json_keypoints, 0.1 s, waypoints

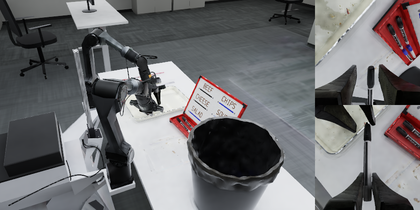R 211 -57 135, 33 34 -88, 72 -69 0, 13. L 278 32 120, 15 -47 -87, 71 -56 43, 35. Camera -132 -993 840, 32 77 -55, 92 -38 -1
{"right": {"points": [171.1, -97.7, 240.1, 199.1, -45.4, 134.5, 222.5, -67.9, 134.5]}, "left": {"points": [259.5, 89.1, 224.2, 297.3, 17.1, 131.7, 257.8, 47.8, 108.2]}}

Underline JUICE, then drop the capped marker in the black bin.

{"right": {"points": [184.0, -157.4, 303.5, 238.1, -110.4, 206.8, 249.4, -126.9, 207.1]}, "left": {"points": [248.5, 164.0, 249.9, 287.0, 91.5, 158.0, 247.2, 122.8, 133.8]}}
